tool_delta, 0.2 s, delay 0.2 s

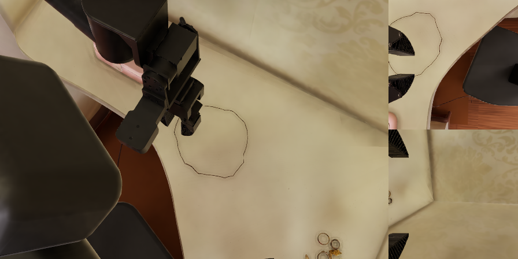R 166 759 56, 66 28 70, 73 -2 -68, 105. L -31 835 348, 0 100 0, -87 0 49, 29. Camera 954, 0 93 37, 100 0 0

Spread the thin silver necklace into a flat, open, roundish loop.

done
